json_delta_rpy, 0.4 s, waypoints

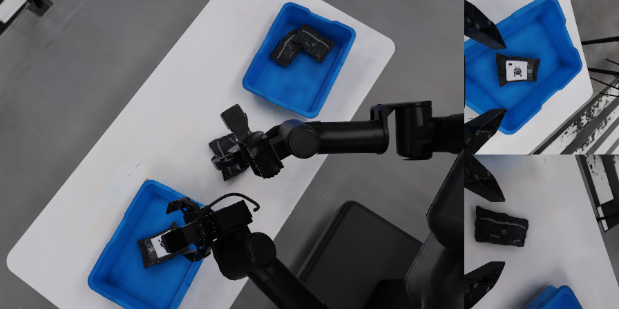R 511 -39 71, 44 -14 -89, -38 -92 -5, 104. L 496 239 113, 45 34 -83, 81 -54 22, 104. Camera 294 275 1298, 16 -23 -96, -83 -56 0

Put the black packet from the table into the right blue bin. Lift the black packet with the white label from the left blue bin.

{"right": {"position": {"x": 2.4, "y": 0.8, "z": -10.7}, "rotation": {"roll": 0.1, "pitch": 1.4, "yaw": -0.2}}, "left": {"position": {"x": 2.2, "y": -0.9, "z": -8.9}, "rotation": {"roll": -0.8, "pitch": 1.9, "yaw": 0.9}}}
